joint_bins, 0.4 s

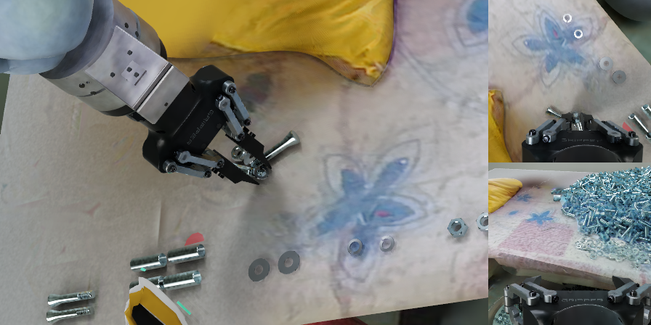R joints -112 77 72 135 20 -33 -39, 297 -330 111, 78 23 -58, 26 -96 -3, 103. L joints 129 70 -54 -78 -32 -10 41, 527 218 11, 0 0 -100, -73 68 0, 16. Camera 109 -233 710, 46 49 -74, 4 -84 -54

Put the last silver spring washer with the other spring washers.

128 128 128 128 128 128 128 255 125 127 127 126 128 128 130 21
